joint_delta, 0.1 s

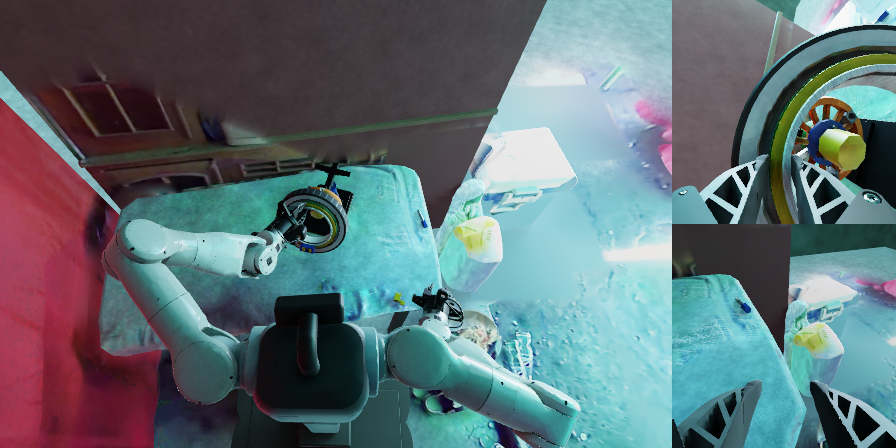R joints 16 28 -77 -134 60 -16 -51, 270 -384 117, 79 -34 -52, -39 -92 1, 40. L joints -26 -55 58 -118 -48 13 41, 504 28 272, 79 -53 -32, -45 -14 -88, 16. Camera -169 -33 1320, 50 -3 -86, -5 -100 0

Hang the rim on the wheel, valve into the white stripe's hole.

R500500500500500500500499 L524490510525541486532484
